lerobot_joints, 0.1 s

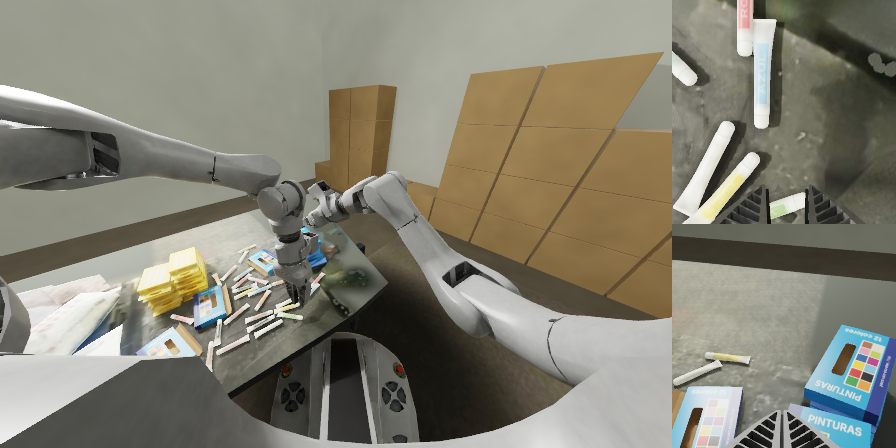R joints -45 -6 -32 -100 13 -69 26, 392 166 187, 49 68 -54, 81 -59 0, 0. L joints -22 45 120 -111 -155 52 55, 142 138 57, 0 0 -100, -49 -87 0, 22. Base. Camera -237 25 554, 86 0 -51, 0 -100 0
{"right_j1.pos": -45.3, "right_j2.pos": -6.4, "right_j3.pos": -31.8, "right_j4.pos": -100.0, "right_j5.pos": 13.1, "right_j6.pos": -69.4, "right_j7.pos": 26.3, "right_grip.pos": 0, "left_j1.pos": -21.9, "left_j2.pos": 45.3, "left_j3.pos": 119.9, "left_j4.pos": -111.4, "left_j5.pos": -155.3, "left_j6.pos": 51.9, "left_j7.pos": 54.7, "left_grip.pos": 18, "forward.pos": 0.0, "left.pos": 0.0, "turn_left.pos": 0.0}

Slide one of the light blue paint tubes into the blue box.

{"right_j1.pos": -45.3, "right_j2.pos": -6.4, "right_j3.pos": -31.8, "right_j4.pos": -100.1, "right_j5.pos": 13.1, "right_j6.pos": -69.4, "right_j7.pos": 26.3, "right_grip.pos": 0, "left_j1.pos": -21.8, "left_j2.pos": 45.3, "left_j3.pos": 119.9, "left_j4.pos": -111.4, "left_j5.pos": -155.3, "left_j6.pos": 51.9, "left_j7.pos": 54.7, "left_grip.pos": 19, "forward.pos": 9.6, "left.pos": 1.7, "turn_left.pos": -0.9}
